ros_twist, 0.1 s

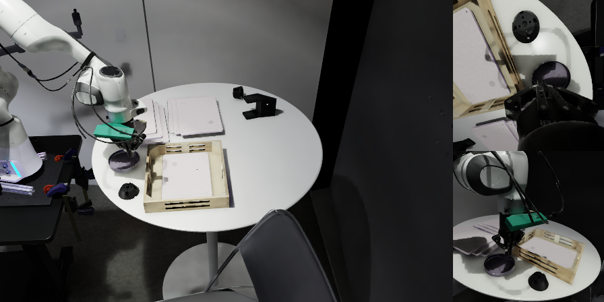R 476 -95 54, 2 1 -100, -98 22 -2, 7. Camera 828 -1202 1006, 0 76 -65, 100 0 0

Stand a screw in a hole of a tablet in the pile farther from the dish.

twist: {linear: {x: 0.002, y: 0.002, z: -0.007}, angular: {x: 0.03, y: 0.03, z: 0.02}}
gripper: {position: 0.007}
